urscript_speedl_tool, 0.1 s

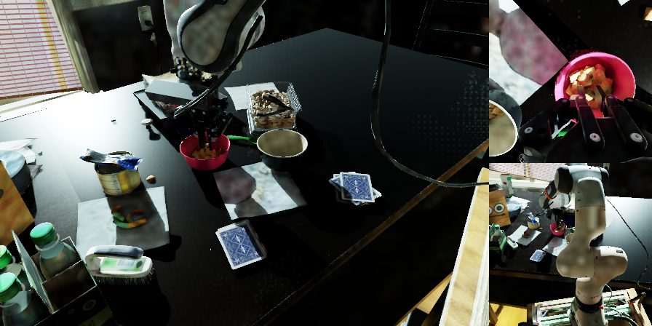R -100 425 638, 1 100 -3, -91 2 42, 21. Camera 480, -2 61 80, 100 3 0

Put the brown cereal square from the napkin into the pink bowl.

speedl(in_tool([0.004, 0.002, 0.023, -0.03, -0.02, 0.01]), a=5)
rq_move(255)
